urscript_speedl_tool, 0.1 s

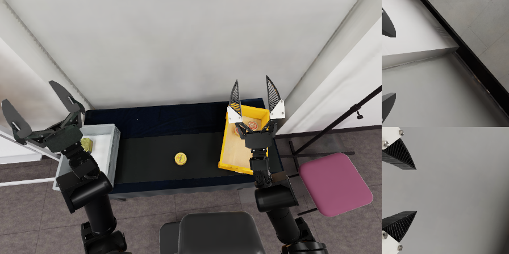R 187 498 413, -13 -51 85, 94 -34 -6, 83. L -357 356 269, -23 -84 49, 71 20 68, 83. Camera 1267, 0 90 43, 100 0 0

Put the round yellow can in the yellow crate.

speedl(in_tool([-0.212, -0.183, -0.083, 0.36, -0.59, 0.08]), a=5) # right
rq_move(0) # right
speedl(in_tool([0.000, 0.000, 0.000, 0.00, 0.00, 0.00]), a=5) # left
rq_move(0) # left
